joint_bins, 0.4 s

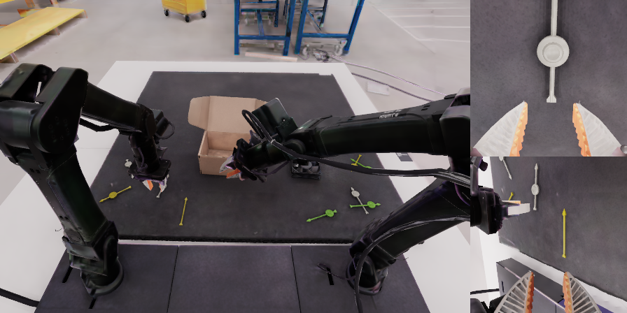R joints 50 79 43 -10 -22 61, 213 19 159, 19 71 -67, -4 -68 -73, 22. L joints -11 96 50 -43 -1 -3, 260 234 44, 0 0 -100, -15 -99 0, 31. Camera -220 2 629, 72 0 -69, 0 -100 0

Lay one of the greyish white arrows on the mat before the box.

128 128 128 128 128 128 63 128 135 123 140 128 128 90
